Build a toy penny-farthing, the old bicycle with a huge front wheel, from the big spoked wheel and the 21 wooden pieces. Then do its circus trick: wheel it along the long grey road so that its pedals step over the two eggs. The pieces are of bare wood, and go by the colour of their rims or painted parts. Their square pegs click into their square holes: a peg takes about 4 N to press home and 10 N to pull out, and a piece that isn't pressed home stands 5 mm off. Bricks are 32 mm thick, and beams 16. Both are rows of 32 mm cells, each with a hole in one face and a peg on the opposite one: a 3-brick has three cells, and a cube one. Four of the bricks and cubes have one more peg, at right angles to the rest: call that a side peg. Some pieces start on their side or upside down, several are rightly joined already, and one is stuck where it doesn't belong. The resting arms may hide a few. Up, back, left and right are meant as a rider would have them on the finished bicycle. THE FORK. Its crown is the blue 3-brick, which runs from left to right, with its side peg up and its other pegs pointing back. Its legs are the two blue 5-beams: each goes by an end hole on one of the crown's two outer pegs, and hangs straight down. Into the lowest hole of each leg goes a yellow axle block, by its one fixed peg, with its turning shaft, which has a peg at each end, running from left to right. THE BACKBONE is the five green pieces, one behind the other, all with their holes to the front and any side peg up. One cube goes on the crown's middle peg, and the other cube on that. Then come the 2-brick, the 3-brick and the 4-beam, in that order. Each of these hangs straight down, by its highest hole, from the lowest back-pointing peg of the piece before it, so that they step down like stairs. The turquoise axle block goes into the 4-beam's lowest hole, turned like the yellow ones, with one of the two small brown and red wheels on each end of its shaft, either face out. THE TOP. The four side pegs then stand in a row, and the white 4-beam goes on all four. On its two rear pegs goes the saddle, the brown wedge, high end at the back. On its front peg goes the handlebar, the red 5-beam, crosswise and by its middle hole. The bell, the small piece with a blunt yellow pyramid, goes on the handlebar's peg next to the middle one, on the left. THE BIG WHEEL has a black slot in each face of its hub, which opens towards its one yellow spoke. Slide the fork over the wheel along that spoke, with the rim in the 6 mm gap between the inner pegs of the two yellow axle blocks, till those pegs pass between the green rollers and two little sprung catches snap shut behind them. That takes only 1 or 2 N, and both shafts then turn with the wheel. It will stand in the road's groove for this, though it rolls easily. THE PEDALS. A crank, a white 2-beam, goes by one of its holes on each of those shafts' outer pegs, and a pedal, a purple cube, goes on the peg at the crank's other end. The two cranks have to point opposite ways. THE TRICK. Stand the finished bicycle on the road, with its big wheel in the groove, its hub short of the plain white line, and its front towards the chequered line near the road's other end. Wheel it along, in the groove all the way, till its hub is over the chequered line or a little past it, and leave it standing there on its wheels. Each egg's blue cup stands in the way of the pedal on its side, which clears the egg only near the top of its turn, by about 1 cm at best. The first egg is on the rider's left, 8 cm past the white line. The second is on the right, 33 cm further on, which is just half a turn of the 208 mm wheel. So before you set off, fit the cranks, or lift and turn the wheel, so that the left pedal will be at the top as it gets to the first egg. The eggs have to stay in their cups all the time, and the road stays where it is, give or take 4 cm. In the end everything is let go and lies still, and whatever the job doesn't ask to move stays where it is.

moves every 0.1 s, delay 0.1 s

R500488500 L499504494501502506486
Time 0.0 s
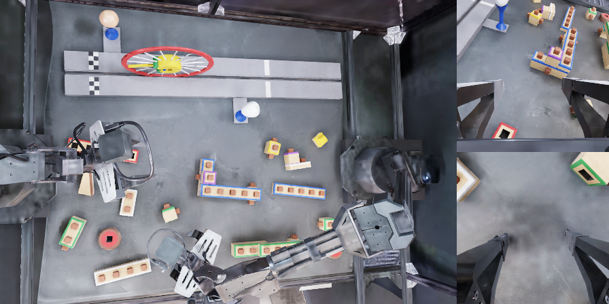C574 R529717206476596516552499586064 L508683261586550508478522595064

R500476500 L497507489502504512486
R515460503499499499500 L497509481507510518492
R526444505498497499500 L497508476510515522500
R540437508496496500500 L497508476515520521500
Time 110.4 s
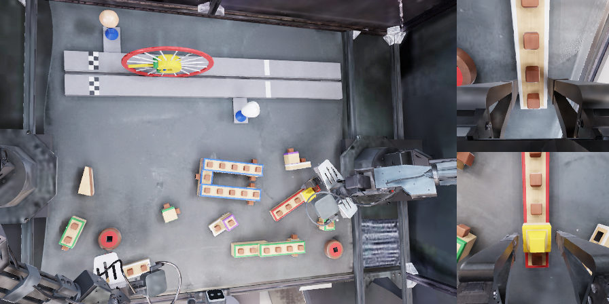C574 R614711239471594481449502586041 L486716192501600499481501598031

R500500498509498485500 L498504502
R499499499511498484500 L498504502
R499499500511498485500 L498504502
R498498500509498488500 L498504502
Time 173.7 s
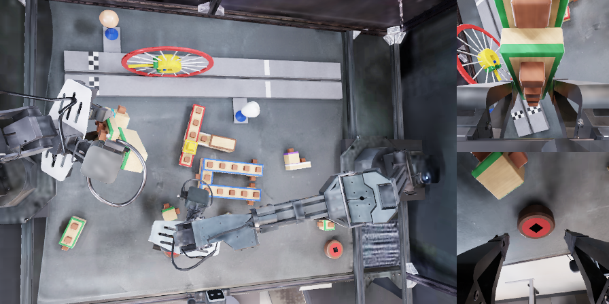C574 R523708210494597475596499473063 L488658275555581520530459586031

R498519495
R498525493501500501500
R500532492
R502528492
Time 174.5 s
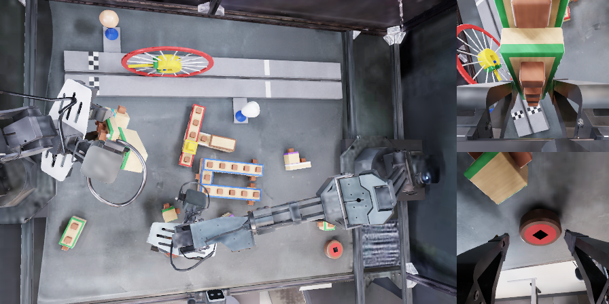C574 R522712208491596475596502472063 L488658275555581520530459586031

R503513498
R503510497
R501505498
R501503498500499499460
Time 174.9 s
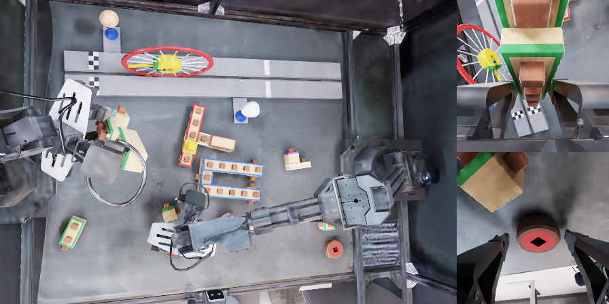C574 R523715208492597475596501472063 L488658275555581520530459586031

R500502500500500499460
R499499500499500500460
R499499500499500500460
R499500500500500500460
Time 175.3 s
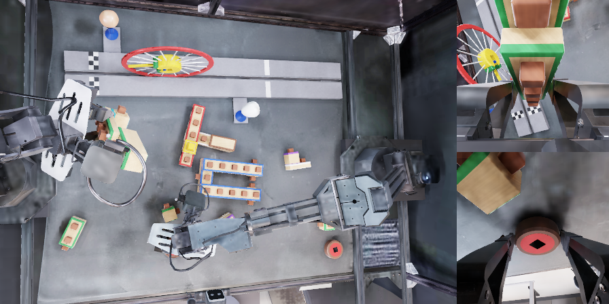C574 R523716208493597476596500473051 L488658275555581520530459586031

hold
hold
hold
hold
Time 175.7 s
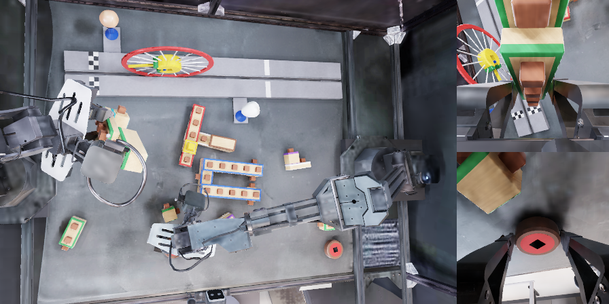C574 R523716207493597475596500473051 L488658275555581520530459586031

R500486501
R500473501500499501490
R510456507506489506490 L509499493502507503490
R518440514511480511490 L518499486504514506490
R528435517515472515490 L533497474508524510490
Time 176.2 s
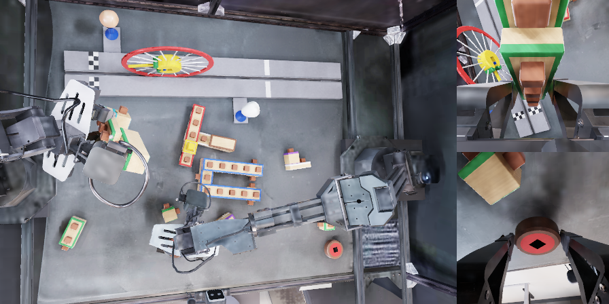C574 R525709209493598479598502480051 L490658274554582519534458584031

R534443518518468515490 L543495468511530512490
R536449518519467515490 L549494460514534512490
R536453520519467515490 L551494455516535511490
R535455521519467515490 L551493451517534509490
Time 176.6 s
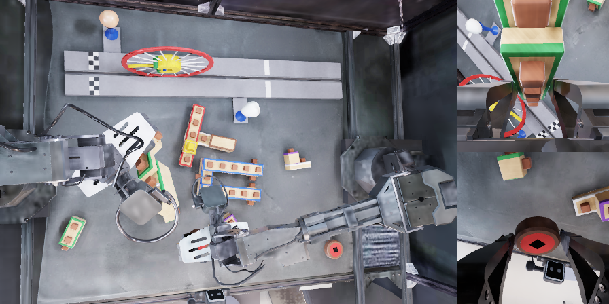C574 R536691216482598493596519522051 L505657263546588511568456559031

R534456521519467515490 L551492450518532507490
R534458520520467515490 L550491452518529505490
R533459519521467515490 L550490453517526503490
R533460519522467515490 L545489462514520501490
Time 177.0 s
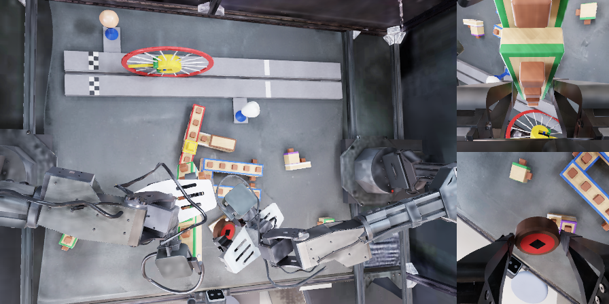C574 R547676223465593504574525563051 L525656245542590512588456517031

R533462519523468514490 L541489468511515500490
R532463520523469514490 L532487482507509500490
R532464519524470515490 L525486492503504499490
R530466518524472515490 L513487499
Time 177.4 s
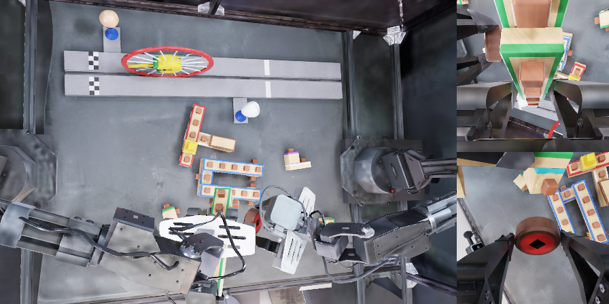C574 R558661230446583509538515591051 L539654235542589516591458496031

R529468517525472515490 L504490502
R522475515523476513490 L500492504
R517481513520480511490 L499493504
R502495508513488507490 L499494504
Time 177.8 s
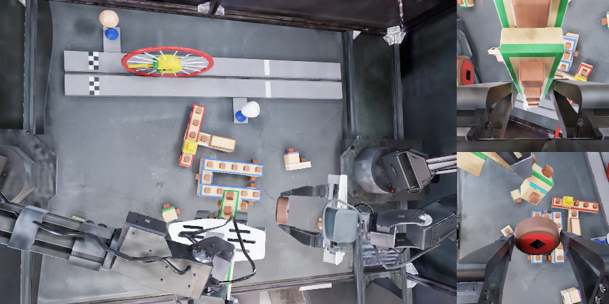C574 R567648236428569509506493600051 L542653234543589516590458495031

R489505505508493504490 L498494504
R489510503504497501490 L499493504
R493511504503499499490 L499494503
R497510504502500498490 L499494502
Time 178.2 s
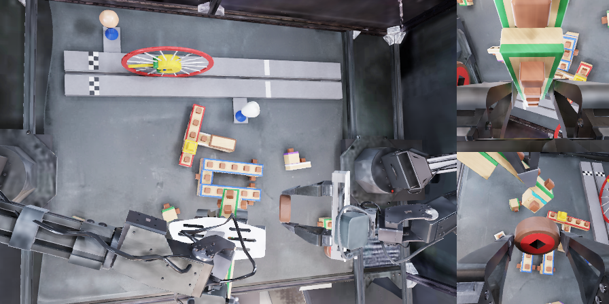C574 R566646237423563507498485599051 L542653235542589516591458495031

R497510503502500498490 L499495501
R497510503 L499497500
R498510503
R499507502
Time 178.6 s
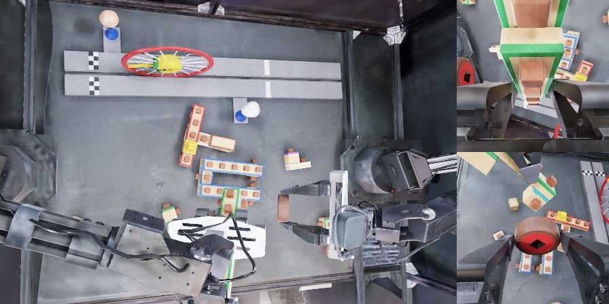C574 R566648237423563508497484599051 L541652235543589516590457495031

R499504502
R499502500
hold
hold
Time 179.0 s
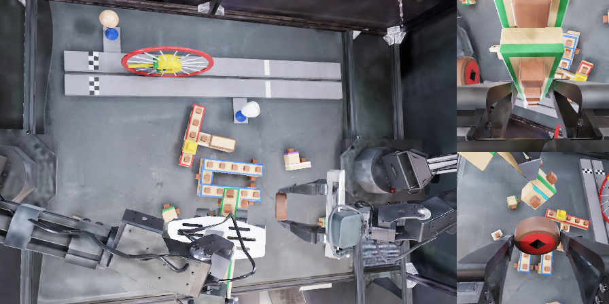C574 R565649238424564509497484599051 L541651235543589516590457495031

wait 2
R493503501
R485507501
R478509502
R475508502
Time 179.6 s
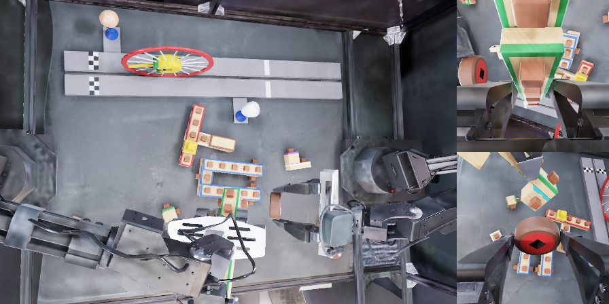C574 R563652238424565509497483599051 L541651235543589516590457495031

R477505501
R480502500
R487498500
R493495499
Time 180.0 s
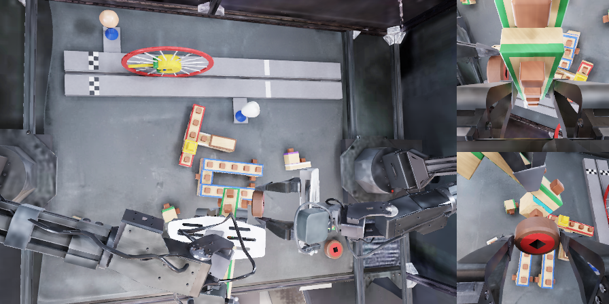C574 R556656238425565509497483599051 L541651235543589516590457495031

R497493499
R497493499
R497493499
R497493499
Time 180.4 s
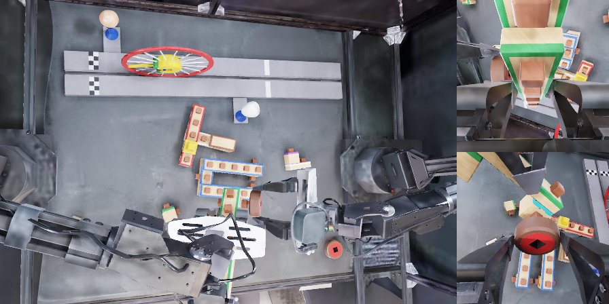C574 R555656239425565509497483598051 L541651235543589516590457495031

R498495499
R500497499
R500498499
hold
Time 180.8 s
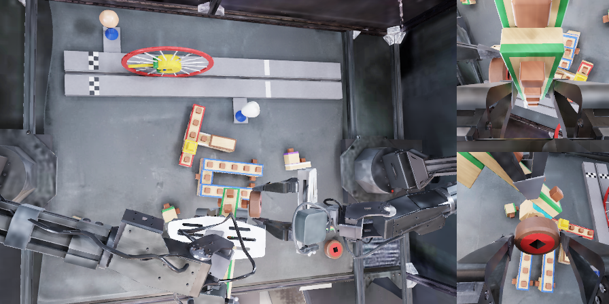C574 R555655238424564509497483599051 L541651235543589516590457495031

hold
R499499499
R497498498
R498499498
R499502499
R500502499
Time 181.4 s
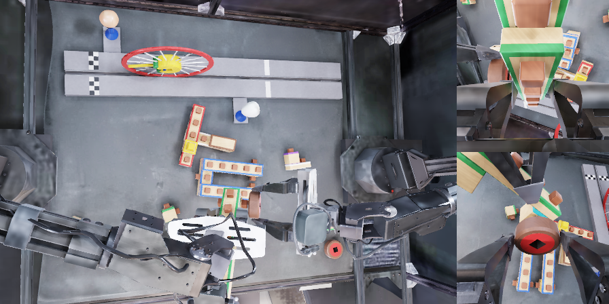C574 R554654238423564509498484599051 L541651235543589516590457495031

R500502499
R499503499
R497504499
R495503500
R494503500
R496502501
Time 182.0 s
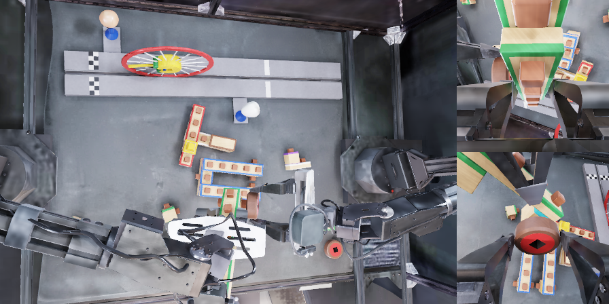C574 R553654238424564509497484599051 L541651235543589516590457495031

R498501501
R498501501
R498501501
R499502501
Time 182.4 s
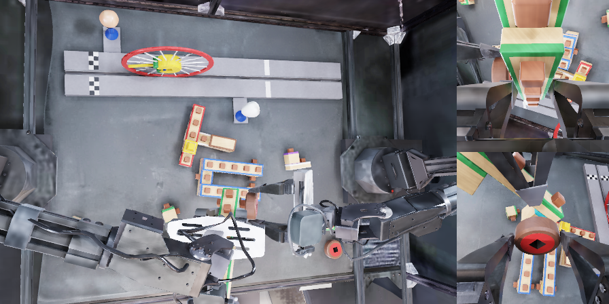C574 R553655238424564509497484599051 L541652235543589516590457496031

R499502502 L502498500
R499501502 L501499500
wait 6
R508498501499500499490
R517495502497500499490
R515496501
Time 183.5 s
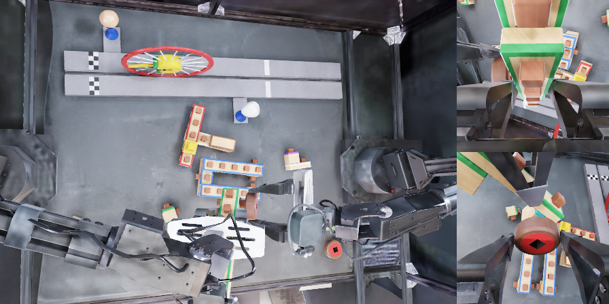C574 R553654238424564508497484599051 L541652235543589516590457495031

R511498501
R506501501
R506502501
R505502501
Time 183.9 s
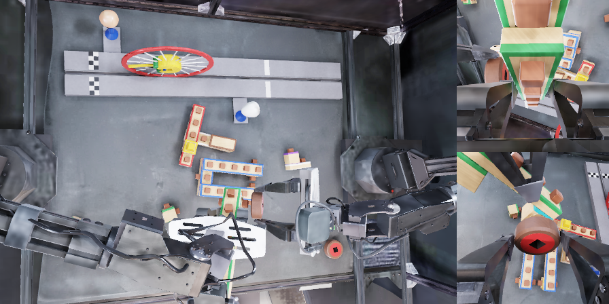C574 R555653238424564507497486599051 L542651235544588516590456495031

R505502501
R501502501
R497503501
R494504501
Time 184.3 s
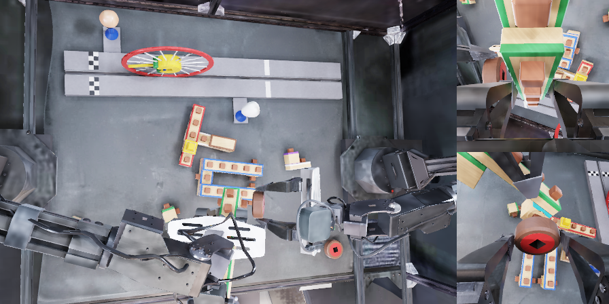C574 R556653238424565507497486599051 L541652235543589516590457495031

R492505501
R491505500
R490503500
R492501499
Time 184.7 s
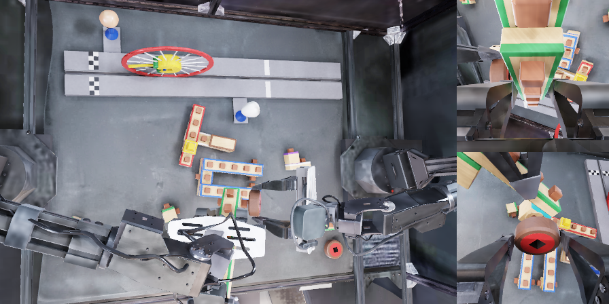C574 R554655239425565507497486599051 L541652235543589516590457495031

R493499498
R495498498
R496499498
R496498498
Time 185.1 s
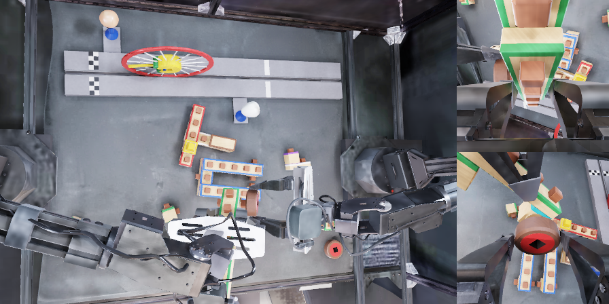C574 R553656239425565507497486599051 L541652235543589516590457495031

R496498498
R496498499
R497498499
hold
L502499500
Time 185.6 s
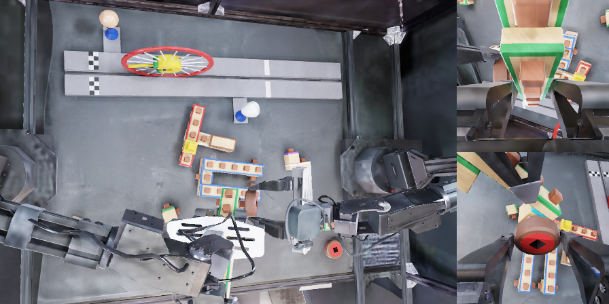C574 R553655239425565507497486599051 L541652235542589516590458496031

L502499500
L502499500
L502499500
R507495496 L502499500
R515491493 L502499500
R514492495
R510496495
R506501498
R505502498
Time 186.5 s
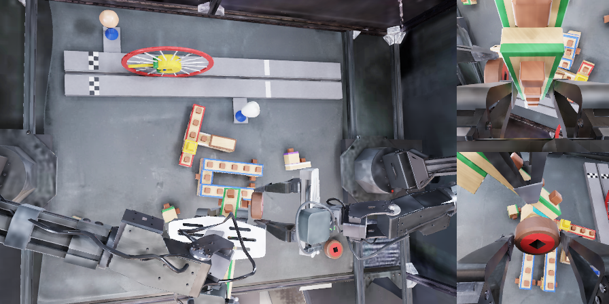C574 R555653238424564507497486599051 L542651235544588516590456495031

R505502498
R505502497
R502503498
R498503499
R494504501
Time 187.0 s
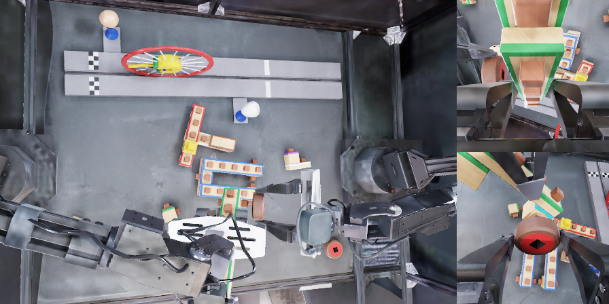C574 R556653237424565507497486599051 L541651235543589516590457495031

R492505501
R491506502
R490505502
R491502503
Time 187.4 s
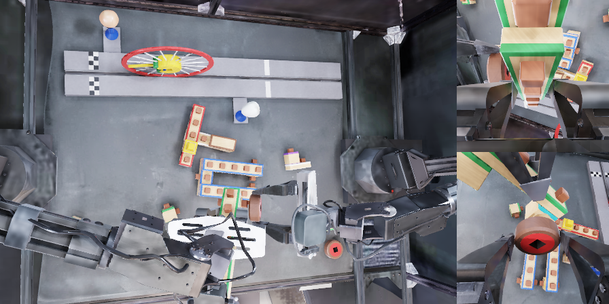C574 R554655237424565506496486599051 L541651235543589516590457495031

R493500504
R495498504
R495499504
R495499504
R495499504
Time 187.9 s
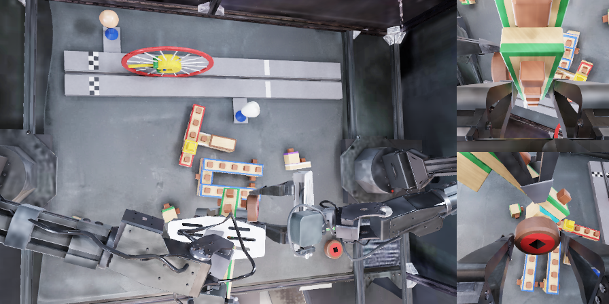C574 R553655236424565506496486599051 L541652235543589516590457495031

R496499504
R497499503 L501498500
R498499503
R498499503
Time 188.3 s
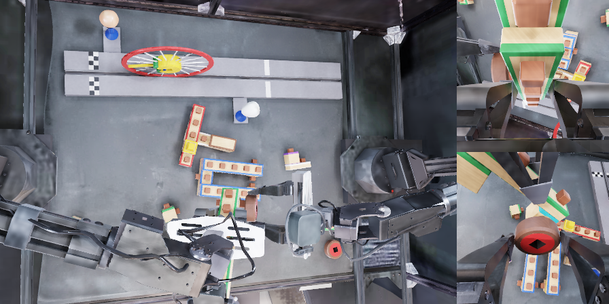C574 R553655236425565506496486599051 L541652235542589516591458496031

R499499503
R499499503
R499499503
R499499503
R499499503
R499499503
R499499503
R499500503
R499500503
R499499503
R499500503
R507495505
R515491507
R514492506
R511498501
R508502498
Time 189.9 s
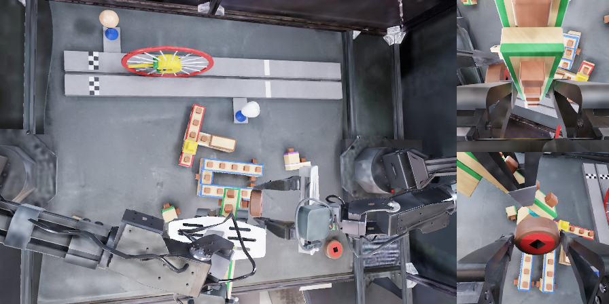C574 R554652239424564507498486599051 L542651235544588516590456495031

R507502497
R506503497
R506502497
R502503498
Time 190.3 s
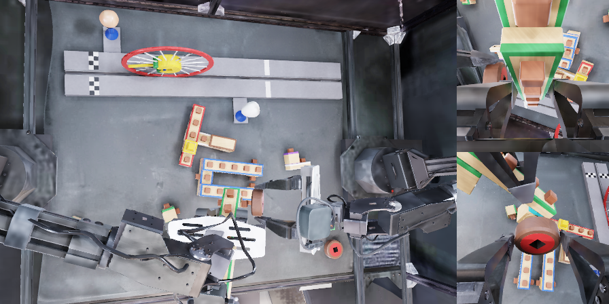C574 R555652239424564507498486599051 L541651235543589516590457495031

R498504498
R494505499
R492505499
R491506499
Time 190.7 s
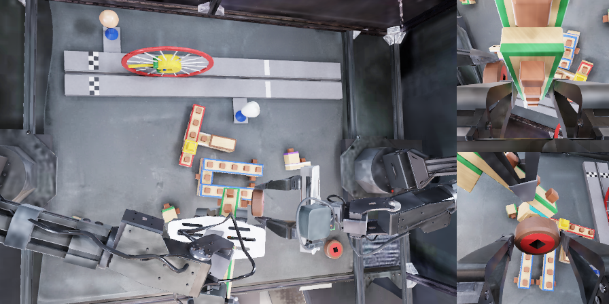C574 R555653239424565507497486599051 L541652235543589516590457495031

R490505500
R491501500
R494499500
R495498499
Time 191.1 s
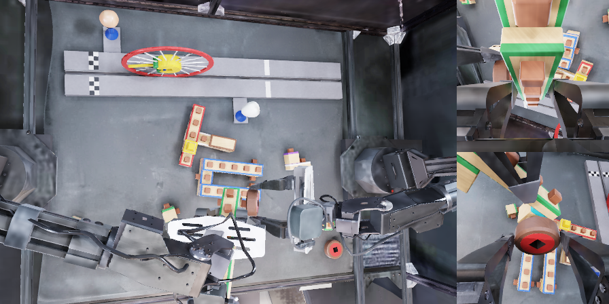C574 R553655239425565507497486599051 L541652235543589516590457495031

R496498499
R496499499
R496499499
R497499500
R497498500
R498498500
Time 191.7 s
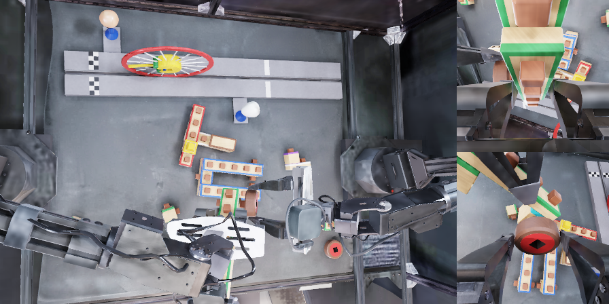C574 R553655239425565507497486599051 L541652235543589516590457496031

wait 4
R507496497
R515492493500499500490
R514493493
R510496494
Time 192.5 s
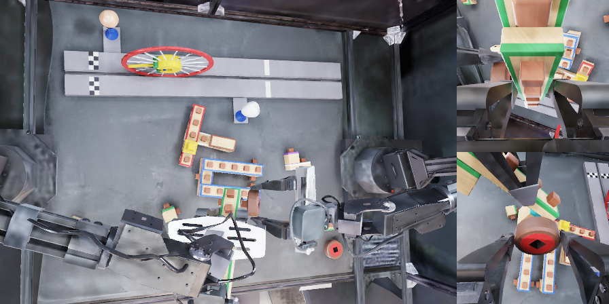C574 R554653239424565507497486599051 L542651235544588516590456495031

R507502496
R507503497
R507503497
R507503497
R502504497
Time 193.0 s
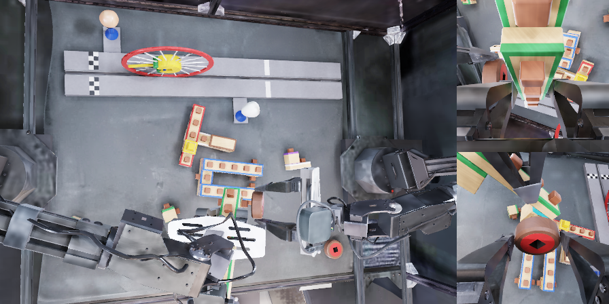C574 R555652238424565507497486599051 L541651235544589516590457495031

R497504499
R494504500
R492506500
R490506502
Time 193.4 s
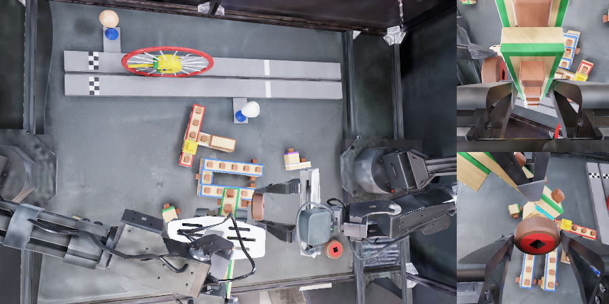C574 R555653237424565506496486599051 L541651235543589516590457495031

R489504502
R491501502
R494500503
R496499504
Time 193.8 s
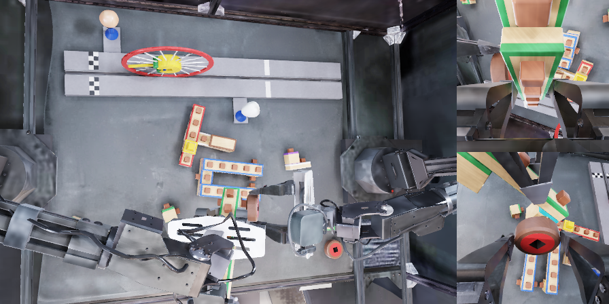C574 R553655237424565506495486599051 L541651235543589516590457495031

R496500504
R496499503
R496500503
R496499503
R497499503
R498499503
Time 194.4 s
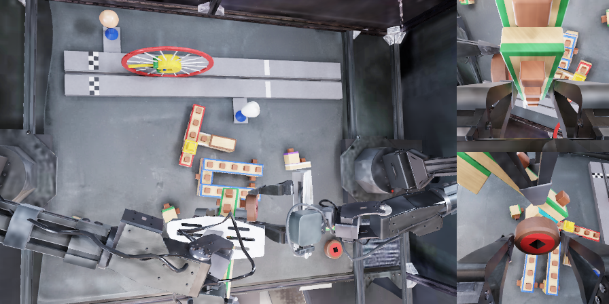C574 R553655237425565506496487599051 L541652235543589516590457496031

R498499503
R499499502
R499500502
R499500503
R499500502
R499500502
R499500502
R499500502
R499500502
R499500502
R499500502
R499500502
R508497504
R516493506
R515494506
R512498501
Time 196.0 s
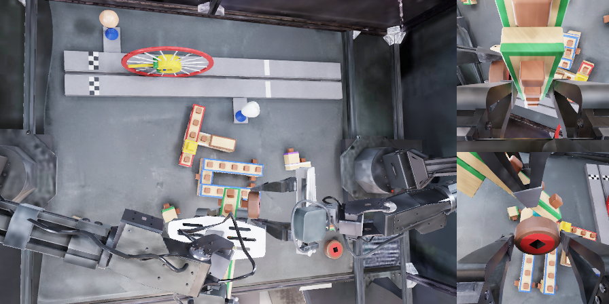C574 R554652239424564506497486599051 L542651235544588516590456495031

R508503497
R507503497 L499502500
R507504496
R507504496
